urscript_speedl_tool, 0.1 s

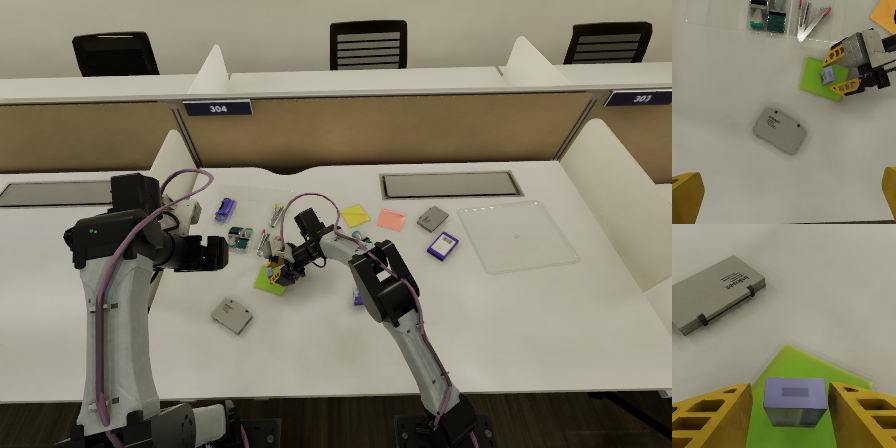R -192 812 472, -84 49 -23, -27 -1 96, 40. L -286 544 354, 2 89 45, 100 -3 2, 91. Camera 858, -1 78 62, 100 2 0

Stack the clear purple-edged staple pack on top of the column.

speedl(in_tool([-0.001, 0.004, -0.001, 0.00, 0.00, 0.00]), a=5) # right
rq_move(150) # right
speedl(in_tool([0.000, 0.000, 0.000, 0.00, 0.00, 0.00]), a=5) # left
rq_move(9) # left
